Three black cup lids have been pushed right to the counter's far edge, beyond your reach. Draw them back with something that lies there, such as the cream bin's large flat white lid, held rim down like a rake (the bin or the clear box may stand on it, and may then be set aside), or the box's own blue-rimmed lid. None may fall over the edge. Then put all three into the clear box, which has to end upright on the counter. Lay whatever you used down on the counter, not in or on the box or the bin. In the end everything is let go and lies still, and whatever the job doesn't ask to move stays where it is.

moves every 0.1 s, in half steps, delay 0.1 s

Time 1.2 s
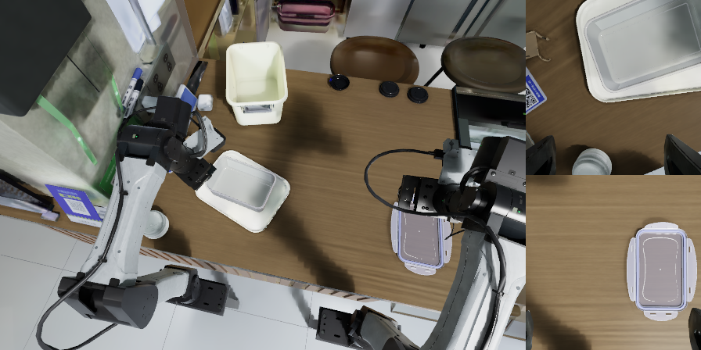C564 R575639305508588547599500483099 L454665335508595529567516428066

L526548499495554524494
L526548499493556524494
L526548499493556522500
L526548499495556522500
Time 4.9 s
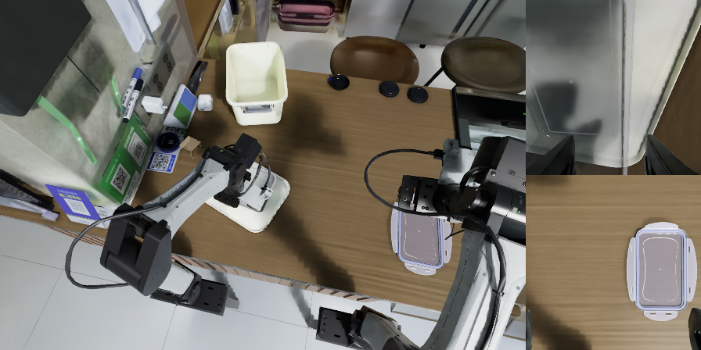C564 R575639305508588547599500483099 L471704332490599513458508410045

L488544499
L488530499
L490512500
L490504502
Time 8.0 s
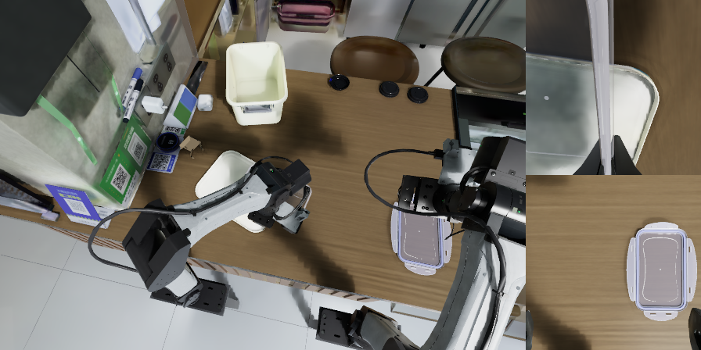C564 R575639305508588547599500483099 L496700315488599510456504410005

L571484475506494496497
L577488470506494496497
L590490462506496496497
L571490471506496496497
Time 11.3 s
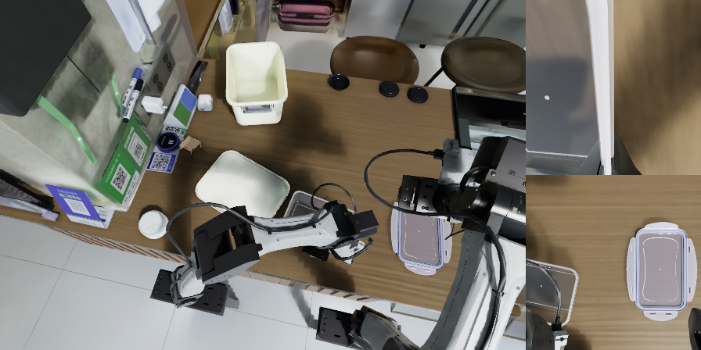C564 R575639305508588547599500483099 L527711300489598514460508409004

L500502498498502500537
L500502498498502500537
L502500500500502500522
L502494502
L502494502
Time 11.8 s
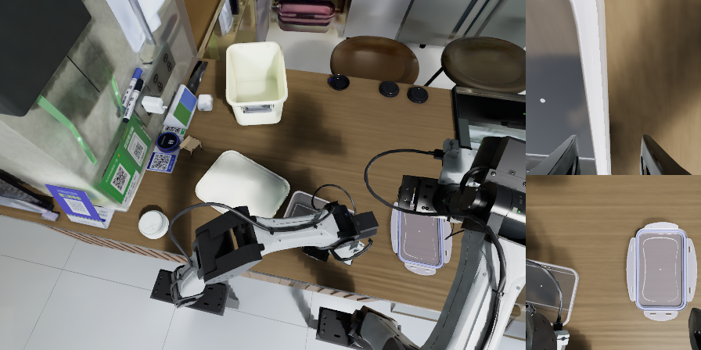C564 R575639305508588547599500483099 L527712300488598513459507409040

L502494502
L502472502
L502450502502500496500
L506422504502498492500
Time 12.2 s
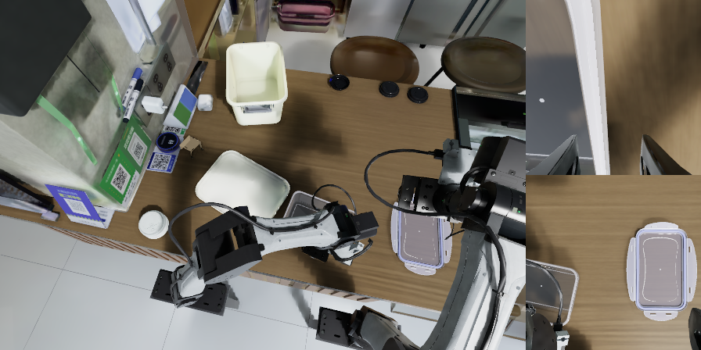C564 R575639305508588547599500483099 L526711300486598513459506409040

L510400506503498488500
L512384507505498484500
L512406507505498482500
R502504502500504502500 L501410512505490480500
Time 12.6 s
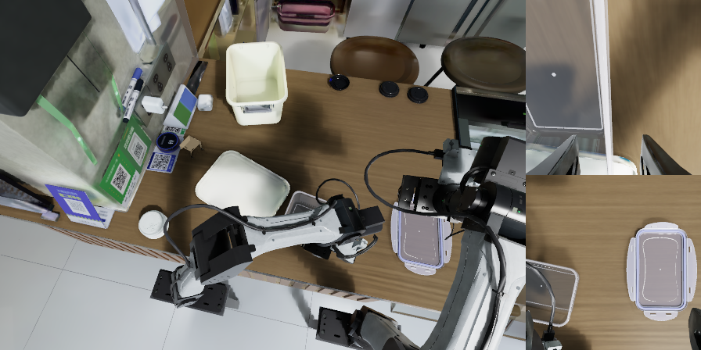C564 R575639305508588547599500483099 L527700300488598513459508409040

R506510504498506502500 L481410515505484480500
R508514506498508504500 L475400517505480478500
R517532513494520508493 L459404528505468474508
R525546519493532512493 L444418537505456472508
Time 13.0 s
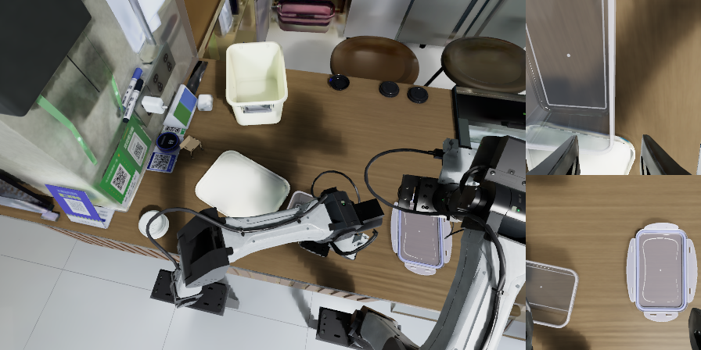C564 R575640306508588547598501482096 L523689301494599514464511407044

R523540515493530512500 L449444530503462480500
R529544515491536514493 L439458527501458484505
R535548516493542514493 L431462525499454486505
R531542513493538512500 L441468523499462488500
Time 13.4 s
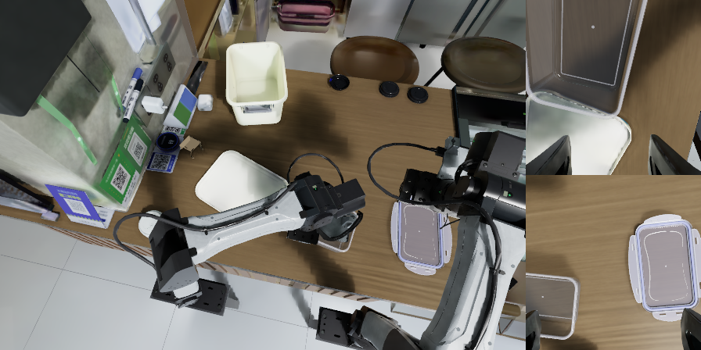C564 R579647310508590543595506468086 L515682305500599515483515403052

R531548513491540514493 L439458525501458484505
R535550516493544514493 L429460525499454484505
R531542511493538512500 L439468521499462486500
R533548510491540514493 L439462521501460484505
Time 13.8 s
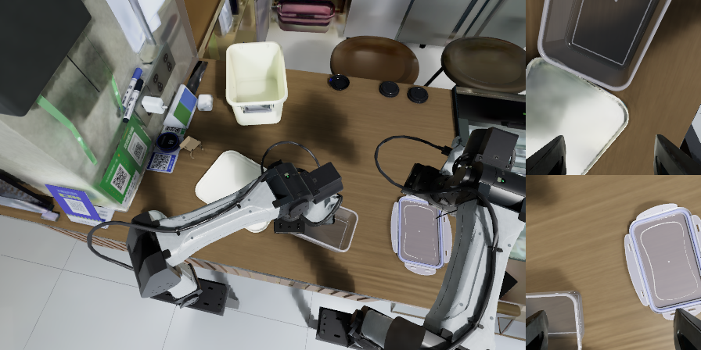C564 R583654314509593537587511452080 L507677310504599516502516401057

R537550514491544514493 L431462521499456484505
R531542511493538512500 L441470519499462488500
R531550511491540514493 L439466519499460486505
R535552514491544514493 L433464521499456484505
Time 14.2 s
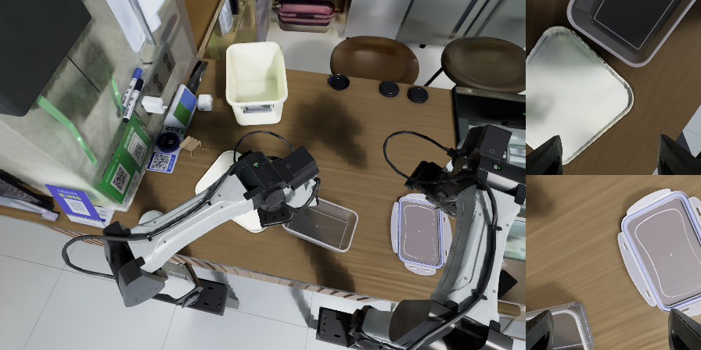C564 R587660317508595532578514438070 L499672313508598518520516403064

R529544511492536510500 L441472517499462488500
R531548513490540510493 L439466517501462486505
R535546514490544510494 L433464519501458484505
R533540512492538508500 L441470517501464486500
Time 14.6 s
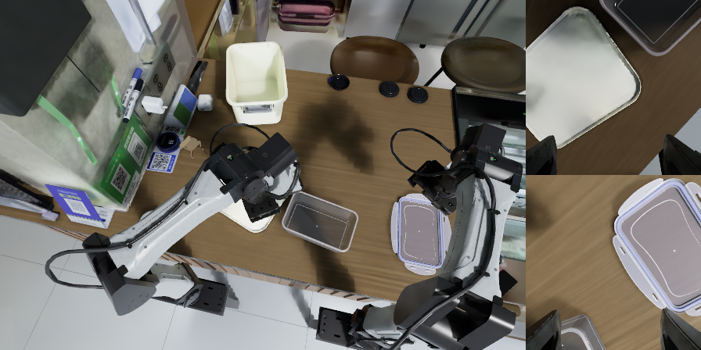C564 R591668321507597525565515426061 L490667318510597520539514409070

R537540516490540506500 L439466517503462486505
R539536520492544504500 L433466519503458484505
R537524518494538502500 L443472517503464488500
R539528520492542502492 L441466517505462486505
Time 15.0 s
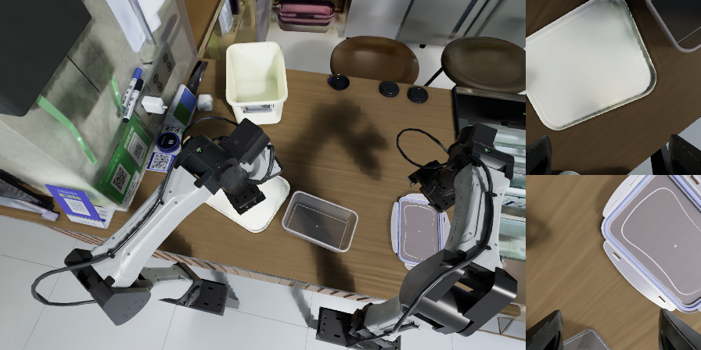C564 R594677324505599516551512415061 L481663322512596524556513418075

R543530524490546502492 L435462521507458484505
R537524518492538500500 L445466517507464486500
R539534516490540502500 L443460519509464486505
R541534518488544501500 L437454523509460484505
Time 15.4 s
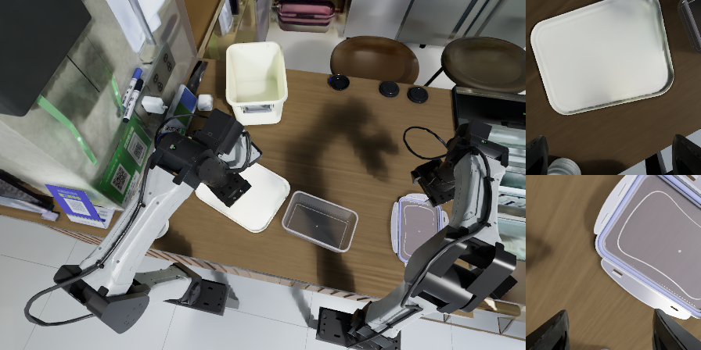C564 R599683328505599510536508407054 L472661325513595528569511429082

R539524516492538500500 L447458521509466486500
R537532514488540501493 L445454519511464483505
R541534516488544503493 L439450521511460481505
R539528516490538498500 L447454519511466485500
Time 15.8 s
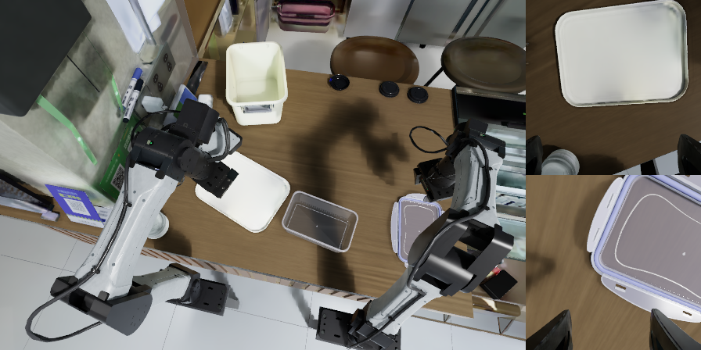C564 R603688332503600503519502402047 L463657331512594533582509444088

R537536514488540501495 L449454516511466485505
R537530514488540501495 L447456515511466483505
R539528518492538498500 L447456517511464483500
R535528512492534498500 L455460512511470485505
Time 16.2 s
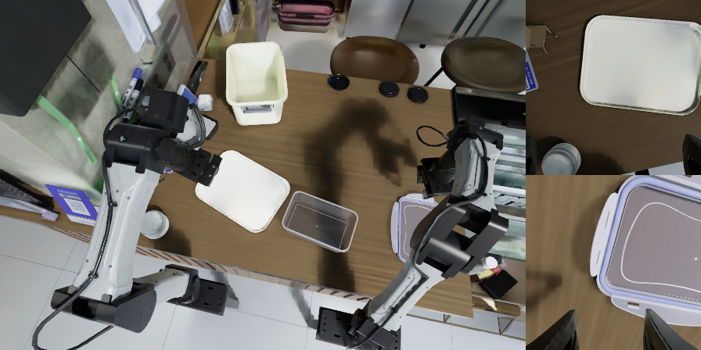C564 R608695335500600496503496400043 L454652334512591539591506458093

R530522509492530498500 L462464510509474488505
R528518507492526498500 L466468510508476490500
R526516505494522498500 L472472507508480490500
R524514503494520496500 L476478505506482492500
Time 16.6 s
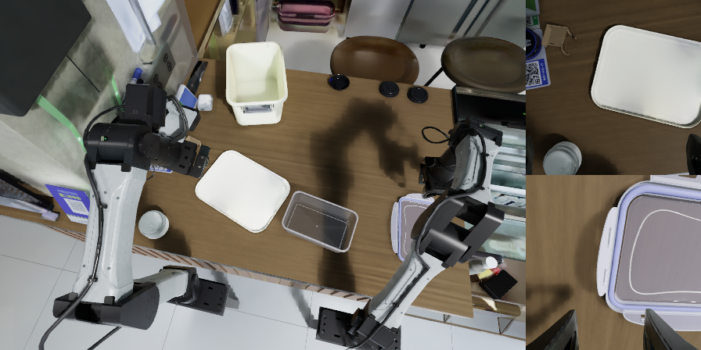C564 R610699337498600492493492401043 L449648337511589543595503468097

R522512503496518496500 L478480505504484492500
R518508501496514496500 L484480505504486494500
R518508499496514498500 L484482503504486494500
R520508501496514498500 L482482503504486494500
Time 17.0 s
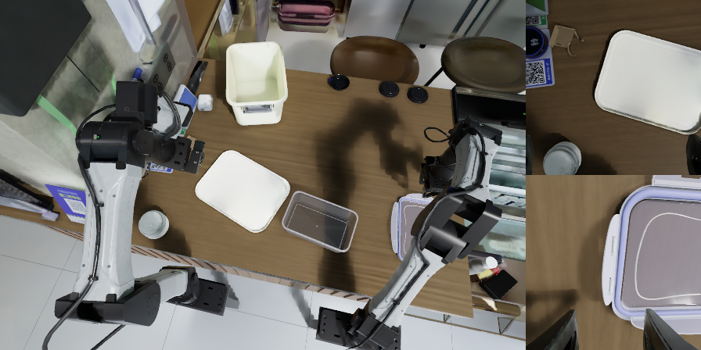C564 R611700338497600491488490401043 L447647338511589544596502472097

R520512501496514498500 L478480503504484494500
R518510499496512498500 L484482503504486494500
R514506497496510498500 L488486499504490496500
R514504497498508496500 L492488498504492496500
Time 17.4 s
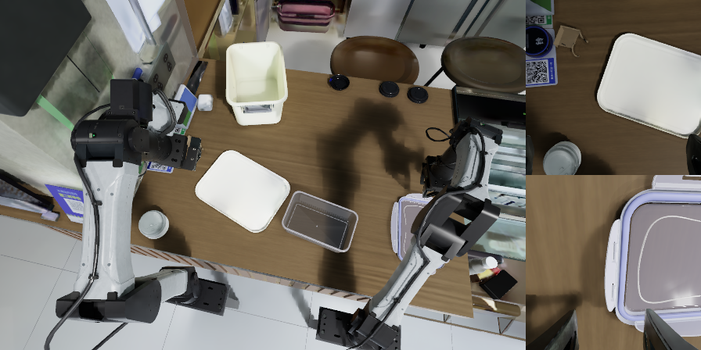C564 R612701338497599489485489402043 L446646338511588545597501475097

R514502497498508496500 L492488498504492496500
R512502497498506496500 L492488496504492496500
R512502497498506496500 L490488496504492498500
R512502495498504496500 L494488496504494498500
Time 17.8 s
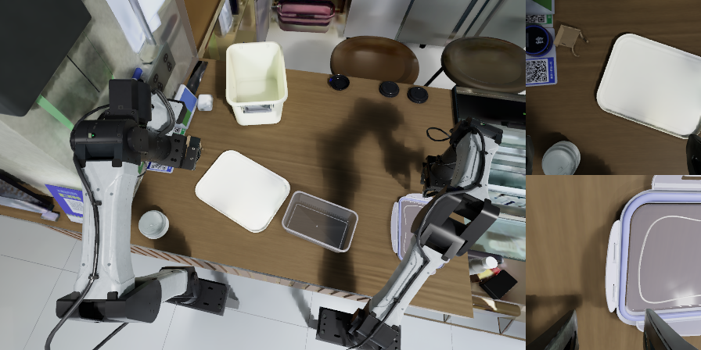C564 R613701338497599489483489402043 L445646339511588545597500477097

R508502496 L496488498
R506502498 L498490496
L500492496
L500494496
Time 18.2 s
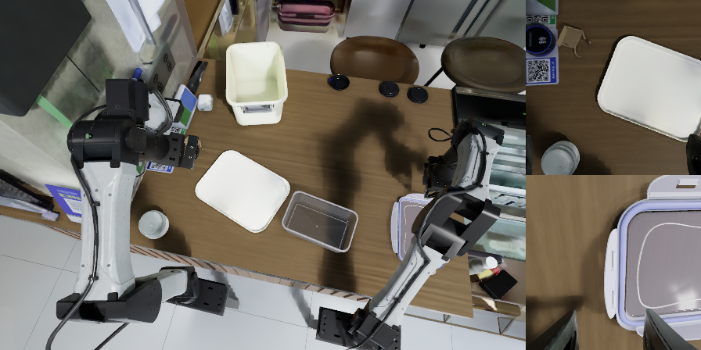C564 R614702338498599489482488402043 L444645339511588547598500479097

hold
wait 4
R500500500502500500500
R500512498
R498524496
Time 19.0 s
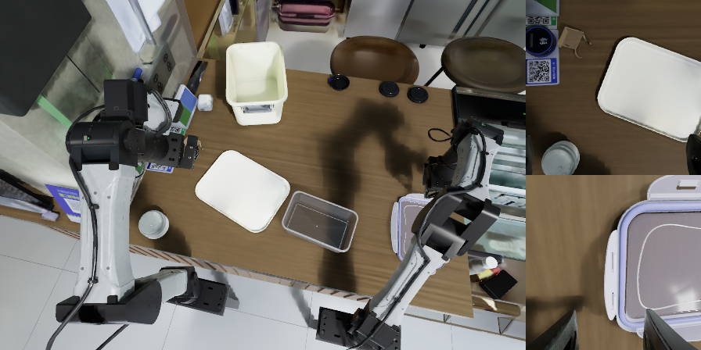C564 R614702338499599489482489402043 L444645338511587547598500479097

R493522488
R493518486
R496512490
R496510490
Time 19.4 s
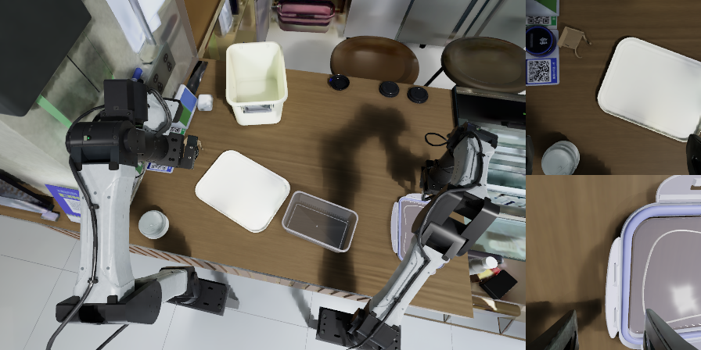C564 R614708337498599488482488402043 L444645338511587547598500479097

R496506490
R496504492
R496502492
R496500492
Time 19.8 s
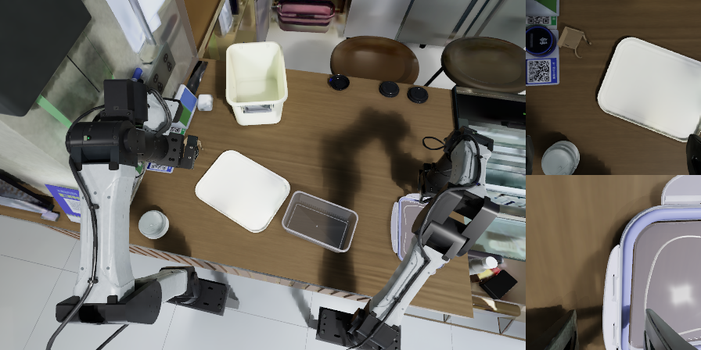C564 R614711337498599488482487403043 L444645338511587547598500479097

R496496492
R498490494
R498488496
R498486494
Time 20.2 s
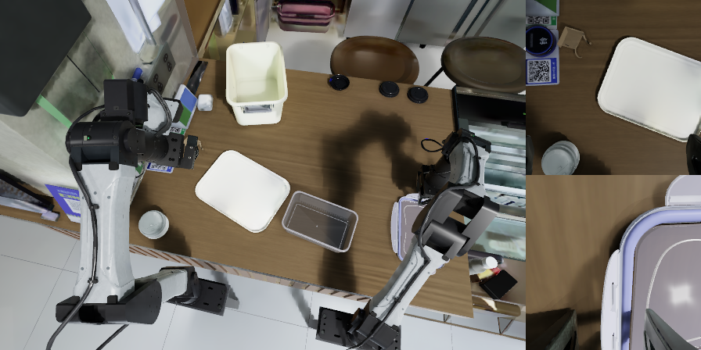C564 R614713337497599487482487403043 L444645338511587547598500479097

R496486494
R496486496
R498484496
R498482498
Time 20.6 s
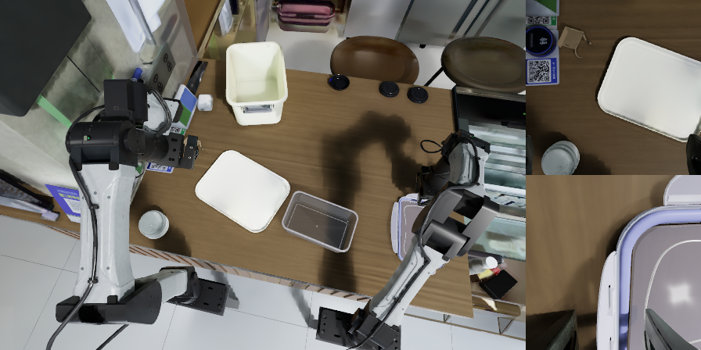C564 R613713336497599487482486403043 L444645338511587547598500479097

R500480502
R500486502
R500494502
hold
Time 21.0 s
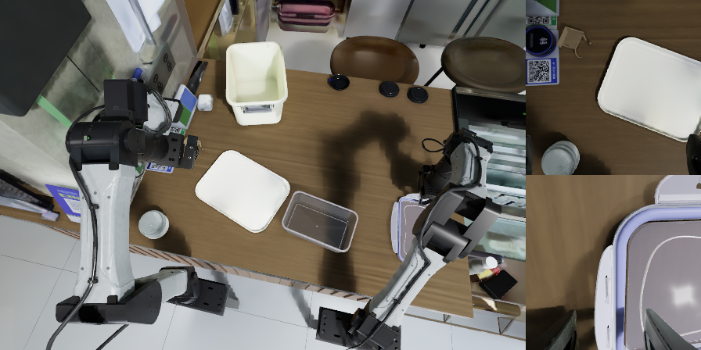C564 R613711336498599489481488402043 L444645338511587547598500479098

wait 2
R498504500498500502490
R498506500498500502490
R500506502500500502463
R500506502500500502467
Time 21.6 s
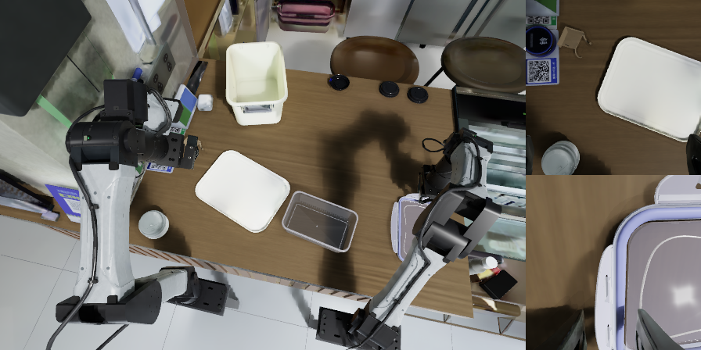C564 R613711336498599489481488402011 L444645338511587547598500479098

R500504502500500502490
R500506502
R500506504
R500506504
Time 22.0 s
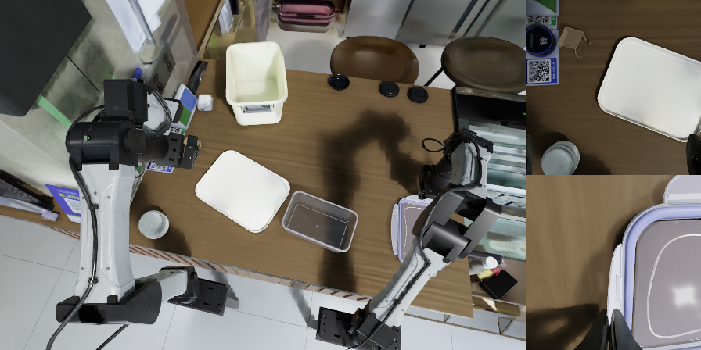C564 R614711336498599489481488402004 L444645338511587547598500479098

R502464506510498496497
R504424510518496491497
R498382502525492489498
R494354492531488486498
R489354486531482484499
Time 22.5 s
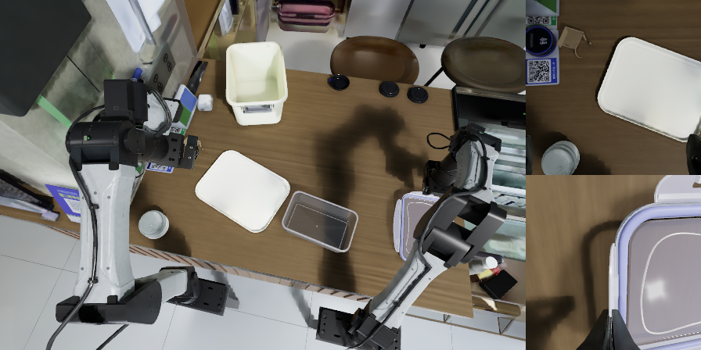C564 R614697336502600499484500401002 L444645338511587547598500479098

R487370485527478487500
R484396491525472485500
R484410495523466485500
R484414499523462483500
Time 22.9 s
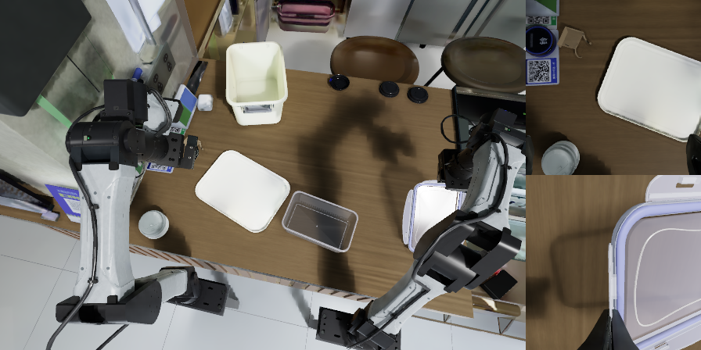C564 R612676335510598517496517402002 L444645338511587547598500479098

R484412501525460481500
R484412501525458479500
R484414501525458479500
R486430507521456479500
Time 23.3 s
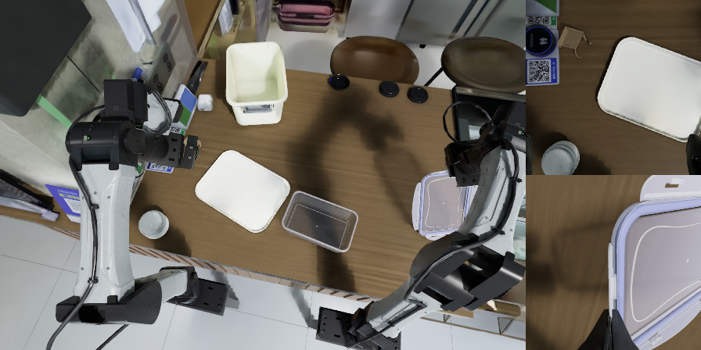C564 R610661336516592534518532407002 L444645338511587547598500479098

R488444511517456479500
R491468516509454478500
R495480520505454474500
R497486524503454470500
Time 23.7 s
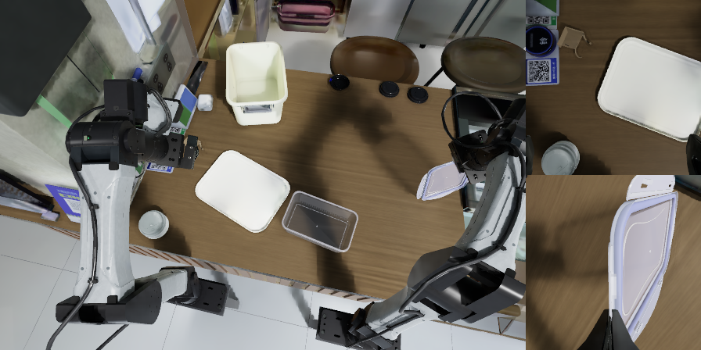C564 R610655338518587545541535416002 L444645338511587547598500479098

R497490524500452468500
R495494524498452466500
R493496524498450466500
R493498524498450464500
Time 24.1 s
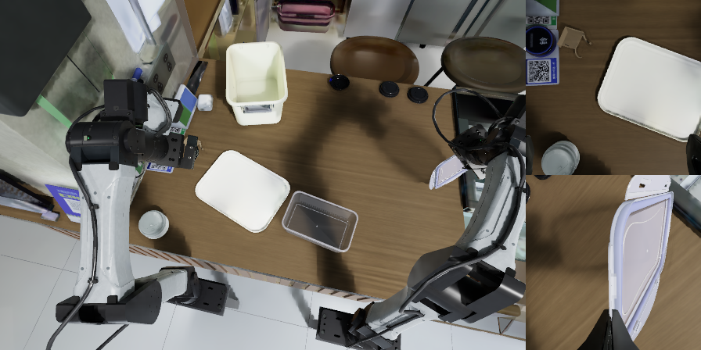C564 R612654342522583551563528428002 L444645338511587547598500479098

R489496527498450464500
R487494527498450464500
R485492529498448464500
R483494529498448464500
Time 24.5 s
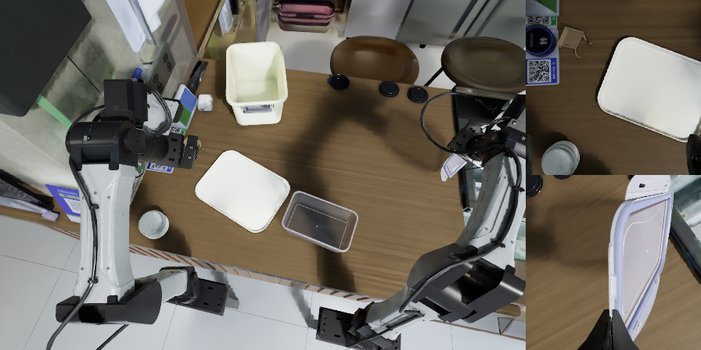C564 R614654345524579557582515444002 L444645338511587547598500479098

R483496531498448466500
R483498531498448466500
R484500533498448466500
R484506535496448466500
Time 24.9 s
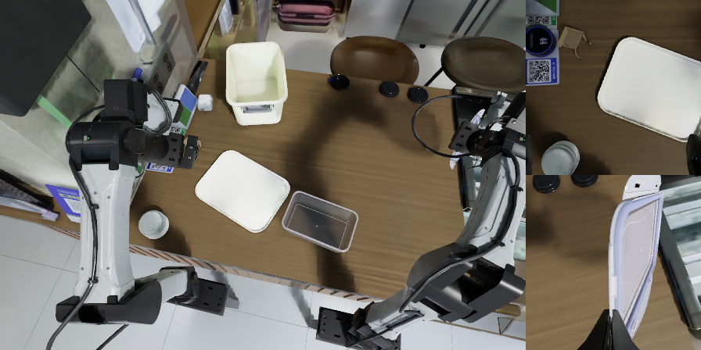C564 R615652348524574563594499465002 L444645338511587547598500479098

R486514537496450466500
R488526543498452462500
R490540549498456462500
R488554549494460460500
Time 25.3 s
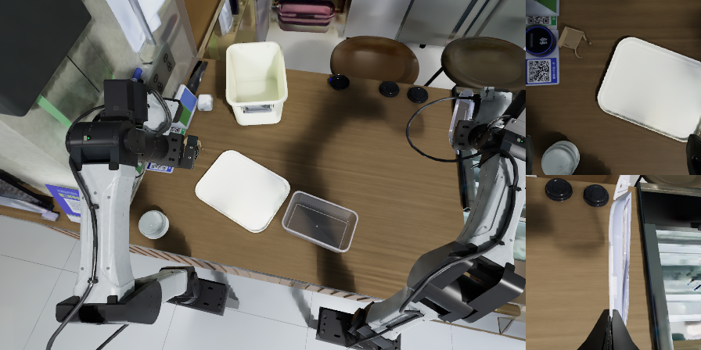C564 R616652353526566571597479485002 L444645338511587547598500479098

R488558551496460460500
R488562551496462458500
R492564548496464458500
R490564549494466458500
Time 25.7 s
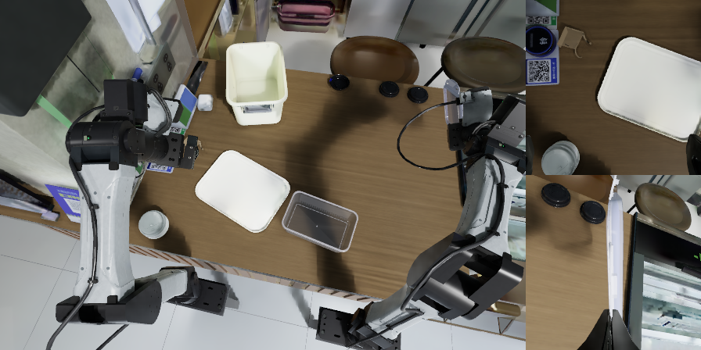C564 R619656360528556578590456500002 L444645338511587547598500479098

R490564551494466458500
R488564551496464458500
R488564551496464458500
R486566551496464460500
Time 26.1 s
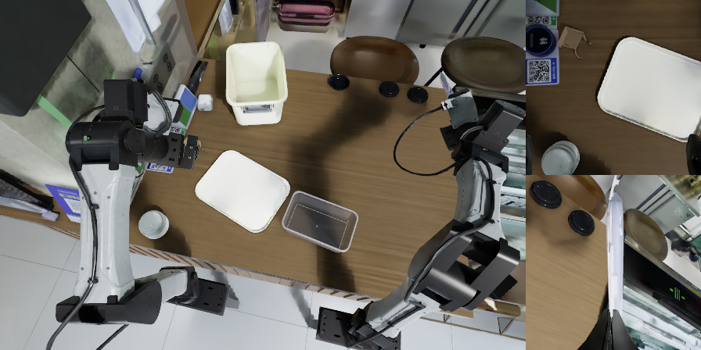C564 R622662367529547583575435510002 L444645338511587547598500479098

R486566551496464460500
R484566551496464458500
R484568551496464458500
R491574561496466458500
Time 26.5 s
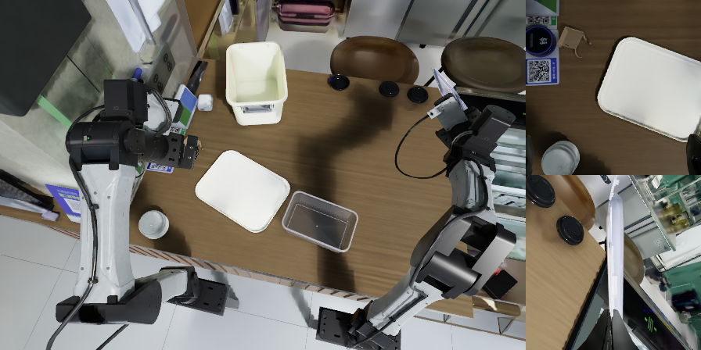C564 R625667375526537589555418518002 L444645338511587547598500479098

R495580568494468456500
R493560554495476470500
R495542558498480468500
R499520568504480466500
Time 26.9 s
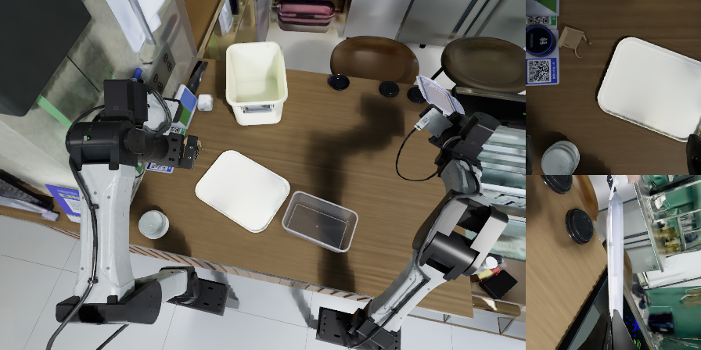C564 R627680381523537590538412527002 L444645338511587547598500479098

R500518574506482466500
R493534564503482470500
R489538557501484476500
R488530551501486478500
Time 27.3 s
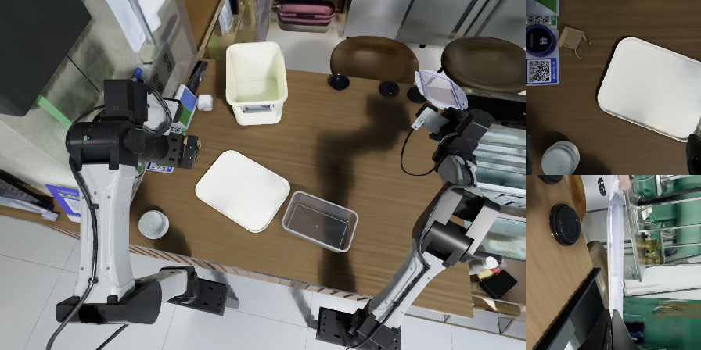C564 R631684390522532592521406527002 L444645338511587547598500479098

R488518545501488482500
R486512541503488484500
R484508537503488488500
R479510531502490492500
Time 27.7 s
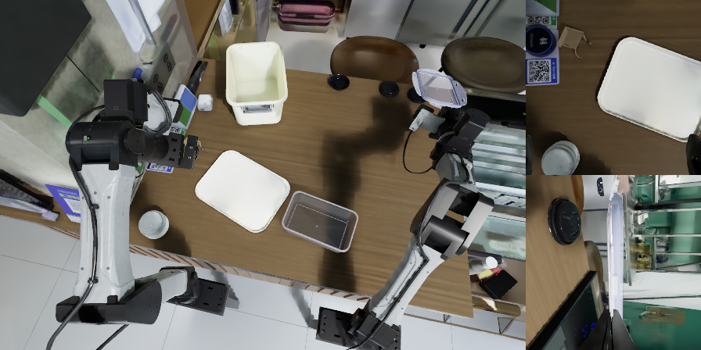C564 R633686394522529593511405527002 L444645338511587547598500479098

R479512529502492494500
R479514531502492494500
R482516533502492494500
R481518531502492494500
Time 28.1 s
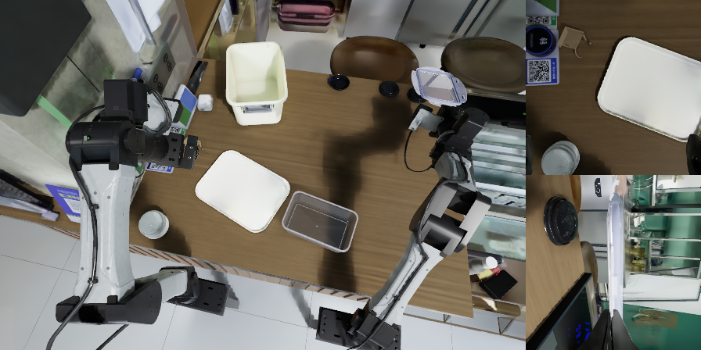C564 R634687396522528593507404527002 L444645338511587547598500479098

R479516525502492496500
R477510521502492498500
R477504519502492500500
R477502519502494500500
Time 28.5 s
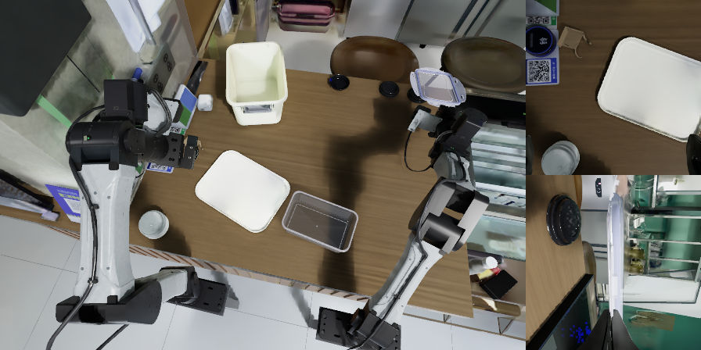C564 R634689397521528593505404528002 L444645338511587547598500479098

R477504519502494500500
R477506519
R481506515
R486506511
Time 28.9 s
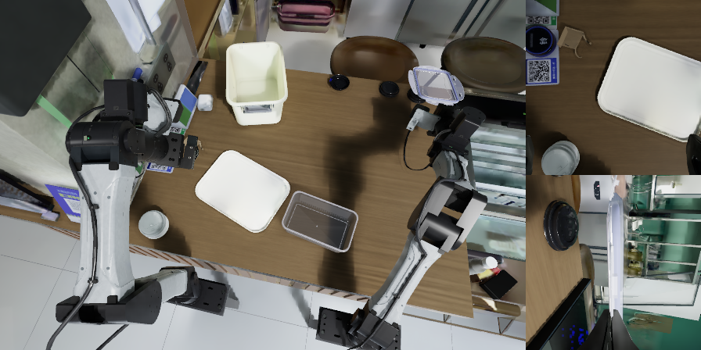C564 R632689399520528594504404528002 L444645338511587547598500479098

R496502504
hold
R504496500
hold
